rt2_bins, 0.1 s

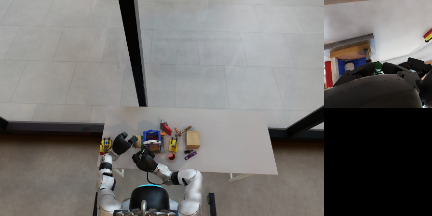R 289 58 81, 79 20 -58, -6 96 26, 12, tips -19 80 126, -19 97 121, -51 43 53. L 356 102 96, 55 -61 -56, 16 -58 79, 11, tips 19 73 123, 13 85 122, 47 33 51. Camera 31 -30 1110, 45 -1 -89, 0 -100 2

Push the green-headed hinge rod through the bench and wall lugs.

0 128 128 128 128 128 128 255 128 128 128 128 128 128 128 128 128 128 128 128 128 128 128 221 128 128 128 128 128 128 128 128 128
